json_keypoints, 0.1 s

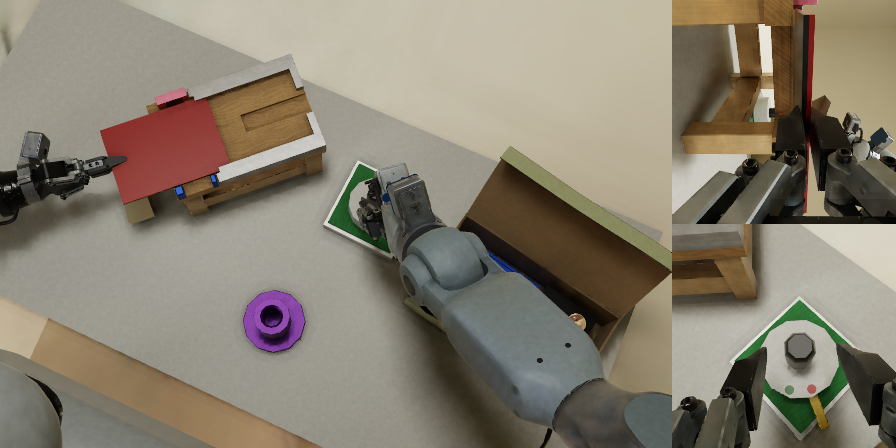R 486 -94 152, 40 41 -82, 71 -70 -1, 48. L 378 286 139, 66 -75 -2, 1 -1 100, 5. Camera 140 -180 1380, 22 10 -97, 41 -91 0
{"right": {"points": [437.8, -143.3, 250.4, 461.3, -70.1, 152.2, 509.8, -118.0, 151.7]}, "left": {"points": [298.5, 375.3, 140.6, 378.4, 285.5, 151.0, 378.1, 285.8, 126.0]}}

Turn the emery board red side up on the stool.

{"right": {"points": [437.5, -143.4, 250.4, 460.5, -69.7, 152.2, 510.0, -118.5, 151.7]}, "left": {"points": [302.2, 371.3, 138.9, 382.2, 281.8, 147.7, 382.0, 281.9, 127.7]}}
